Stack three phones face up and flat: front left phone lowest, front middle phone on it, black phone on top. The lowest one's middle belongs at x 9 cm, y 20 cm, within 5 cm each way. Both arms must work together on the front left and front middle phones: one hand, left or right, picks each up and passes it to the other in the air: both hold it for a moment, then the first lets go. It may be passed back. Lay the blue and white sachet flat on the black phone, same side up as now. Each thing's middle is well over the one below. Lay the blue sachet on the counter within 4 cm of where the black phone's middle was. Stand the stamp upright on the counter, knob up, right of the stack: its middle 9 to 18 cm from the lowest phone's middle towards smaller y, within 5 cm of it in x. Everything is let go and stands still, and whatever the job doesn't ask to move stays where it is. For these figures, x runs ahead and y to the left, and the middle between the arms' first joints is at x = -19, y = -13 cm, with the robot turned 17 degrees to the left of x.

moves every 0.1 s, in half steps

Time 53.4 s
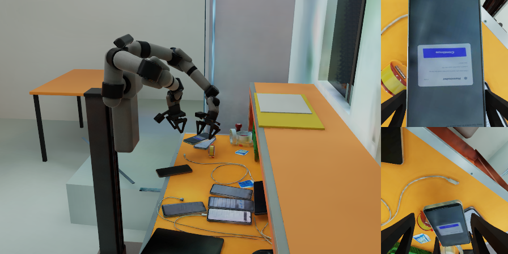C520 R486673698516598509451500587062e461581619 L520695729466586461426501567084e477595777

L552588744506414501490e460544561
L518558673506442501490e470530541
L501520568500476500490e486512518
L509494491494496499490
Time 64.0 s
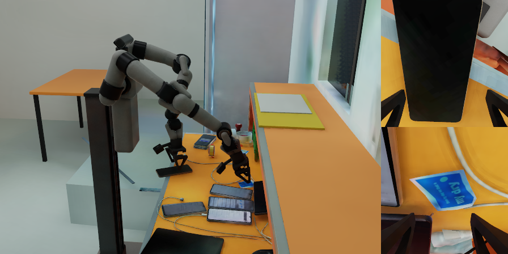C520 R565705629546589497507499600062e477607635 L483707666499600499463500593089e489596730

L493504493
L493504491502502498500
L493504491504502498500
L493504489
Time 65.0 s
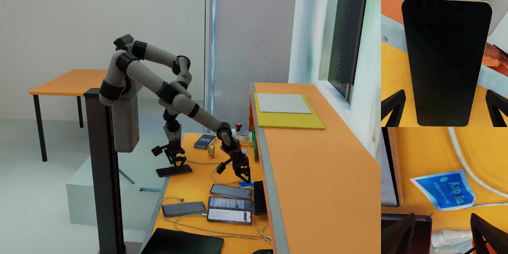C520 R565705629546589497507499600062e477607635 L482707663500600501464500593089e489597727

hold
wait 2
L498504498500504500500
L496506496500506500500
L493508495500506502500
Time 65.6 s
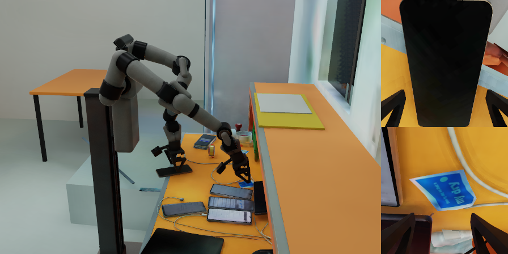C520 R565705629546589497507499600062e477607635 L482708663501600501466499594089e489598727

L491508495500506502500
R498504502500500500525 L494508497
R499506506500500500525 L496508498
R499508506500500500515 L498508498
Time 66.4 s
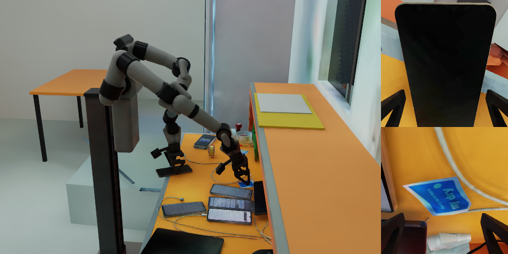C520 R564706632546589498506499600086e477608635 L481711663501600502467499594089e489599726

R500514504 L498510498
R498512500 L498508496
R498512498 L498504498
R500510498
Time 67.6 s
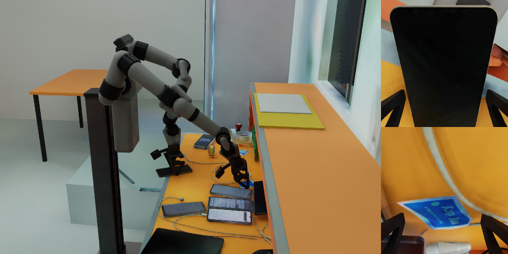C520 R564711632545589498506500600086e478612637 L481712663500600501468499595089e489600725

R502506502
R502506500
R502506500
R500500500
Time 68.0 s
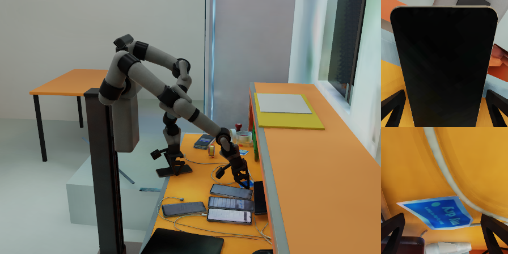C520 R564711631546589498506500600086e478612637 L481712662500600501468499595089e489600725

hold
hold
hold
hold
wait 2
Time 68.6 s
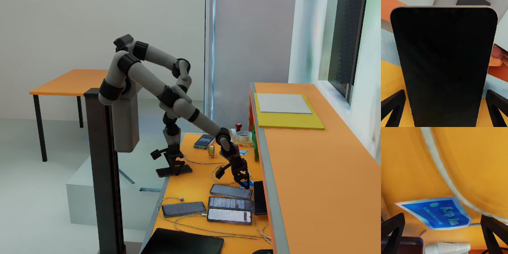C520 R564711632546589498505499600086e478612637 L481712662500600501468499595089e489600725

R502500498500500500495 L500500500500500500460
R502500498500500500495 L500500500500500500460
R500500498500500500495 L500500500500500500460
R500502502500500500495 L500500500500500500460
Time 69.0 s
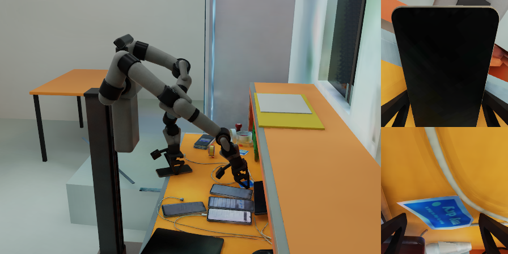C520 R564711631546589498506500600080e478612637 L481712662500600501468499595078e489600725

R500500500500500500495 L500500500500500500460
R500500500500500500495
R500502500500500500495
R500502500500500500495
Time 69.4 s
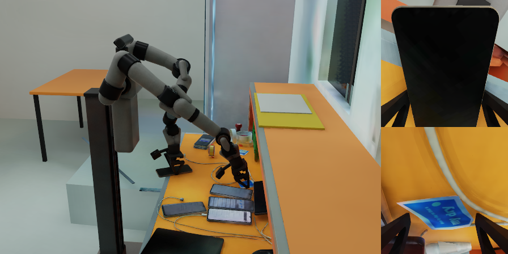C520 R564711631546589498506500600072e478612637 L481712662500600501468499595078e489600725

R500500502500500500495
R500500500500500500495
R500500500500500500495
R500500498500500500495
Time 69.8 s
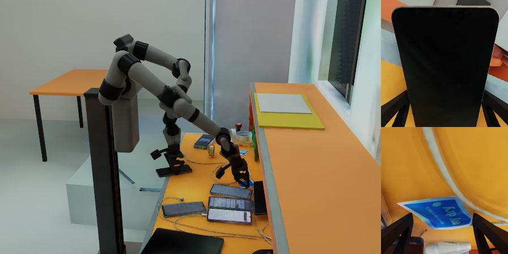C520 R564711632546589498506500600066e478612637 L481712662500600501468499595078e489600725

R500500500500500500495
R500500500500500500495
R500500500500500500508
hold
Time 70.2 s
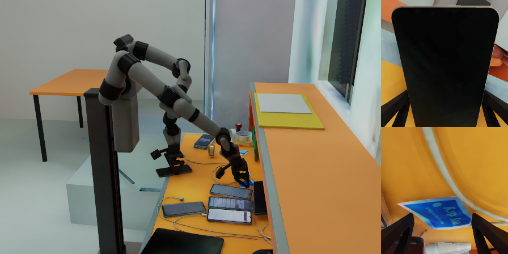C520 R564711632546589498506500600065e478612637 L481712662500600501468499595078e489600725

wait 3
R500498496
R501498494
R502496496
R502494496
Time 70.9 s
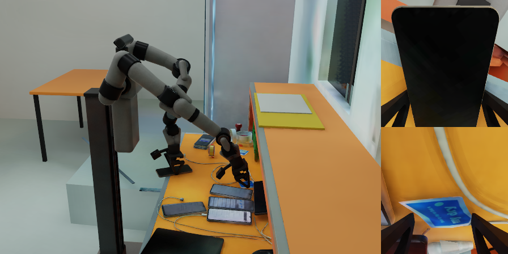C520 R565711630546589497506500600064e478612637 L481712662500600501468499595078e489600725

R500488500
R500480502
R502482498
R503486492
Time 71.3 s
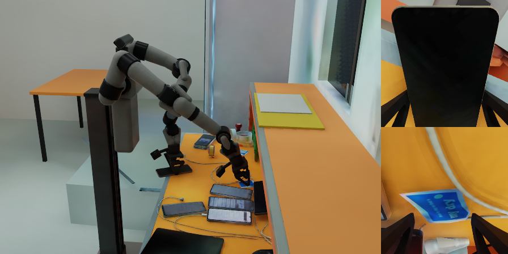C520 R565709632547589499505499600064e478611636 L481712662500600501468499595078e489600725

R488492497 L500488500
R476492501 L500476500
R477458496 L500450500
R483424488 L504428496
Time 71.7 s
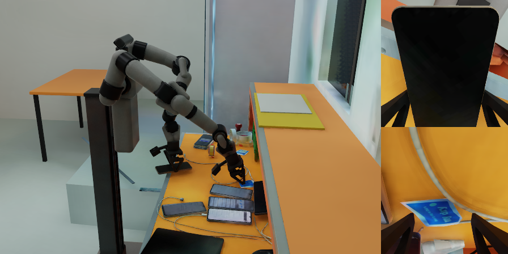C520 R560708634545590499504499600064e475607631 L480708663500600501469499595078e489597726

R500434484 L504450498
R506466483 L502482502
R497498492 L498498504
R496502496 L498498504
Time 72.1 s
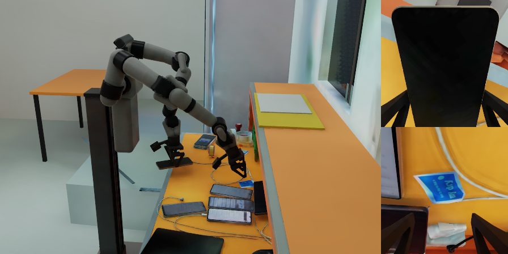C520 R560699632547588498505500600064e473600628 L481701661502600500469501595078e488592727

L496500504
L496500504
hold
hold
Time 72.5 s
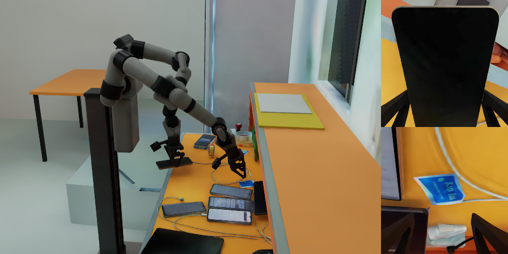C520 R560700632546589498505500600064e473600628 L481701662501600501468500595078e488592727

hold
hold
R504502500502498500514
R506504499502496498509
R508508501502494498500
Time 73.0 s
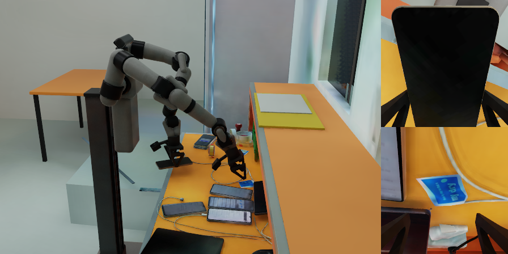C520 R560700631546589498505499600073e473601628 L481701662501600501468499595078e488592727

R509510505502494498500
R509508507502494498500
R511508509502492498500
R511506507502492498500
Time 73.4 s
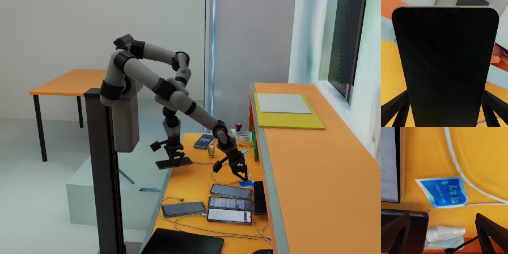C520 R561702631548588500500500600073e474603630 L481701662501600501468499595078e488592727

R509506507502494498500
R509508507502494498500
R511508507502494498500
R511508507502492498500
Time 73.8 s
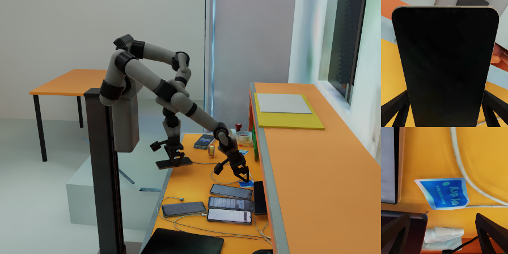C520 R563704631548588502496500600073e475605631 L481701662501600501468499595078e488592727

R509506507502492498500
R509508507502494498500
R509506507502494496500
R507508507502496498500
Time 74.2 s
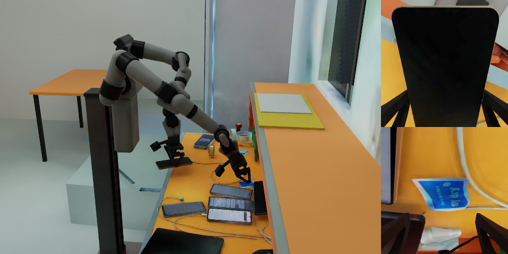C520 R564705631550587504492500600073e476607633 L481701662501600501468499595078e488592727

R505510506
R505510508502498500500
R503510508
R501510508
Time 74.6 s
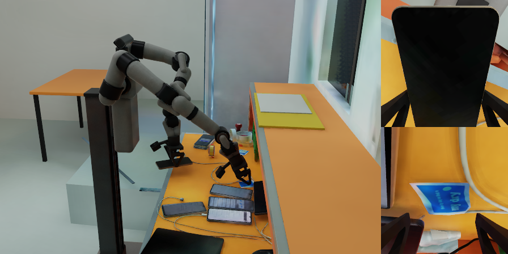C520 R564706631550587504492500600073e477609634 L481701662501600501468499595078e488592727

R503510506
R503510506
R503506506
R503508508
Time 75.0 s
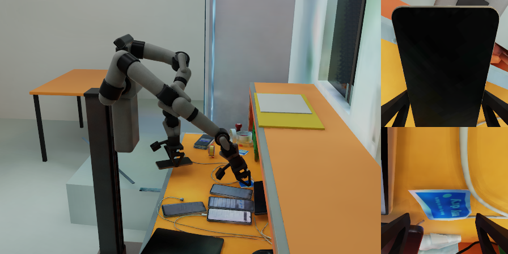C520 R564708631550587504492500600073e477611635 L481701662501600501468499595078e488592727

R505508506
R503510508e500514498
R503508508e499510494
R498508504
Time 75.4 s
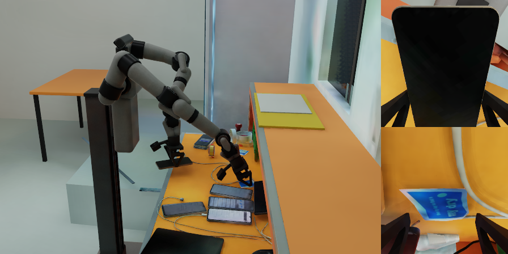C520 R566709632551586506491499600073e477612635 L481701662501600501468499595078e488592727

R496508498
R498508498
R500506498
R500506500
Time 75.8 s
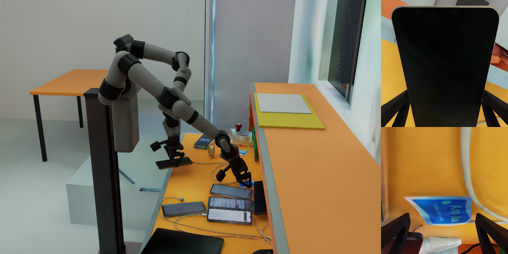C520 R565711631550586505492499600073e477613635 L481701662501600501468499595078e488592727

R500506504
R501506506
R500506504
R500500500
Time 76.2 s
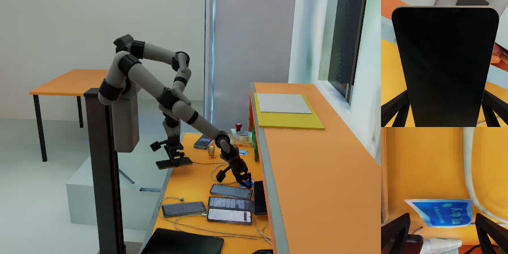C520 R565711631550586505492499600073e477614636 L481701662501600501468499595078e488592727

hold
hold
hold
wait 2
R502500500500500500495
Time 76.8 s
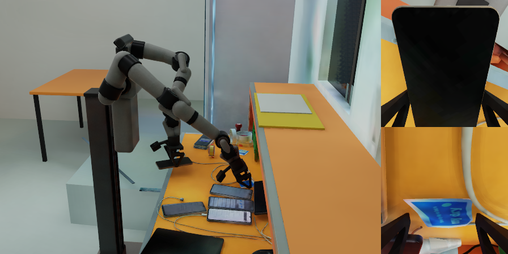C520 R565711631550586505491499600072e478614636 L481701662501600501468499595078e488592727

R500500500500500500495
R498502500500500500495
R498502500500500500495
R500500500498500500495
